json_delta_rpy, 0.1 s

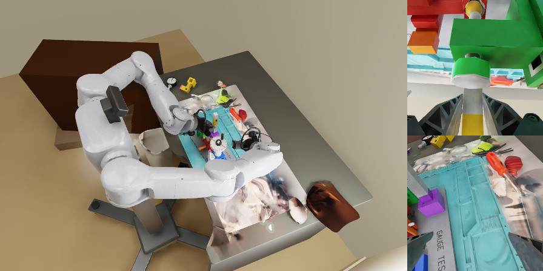R 538 -41 85, 3 76 -65, 94 -24 -24, 81. L 455 88 113, 77 3 -64, -6 100 -2, 20. Camera 68 -577 1118, 26 51 -82, 89 -45 0

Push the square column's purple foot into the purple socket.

{"right": {"grip": 1.00}, "left": {"position": {"x": 0.4, "y": -0.2, "z": -2.1}, "grip": 0.05}}
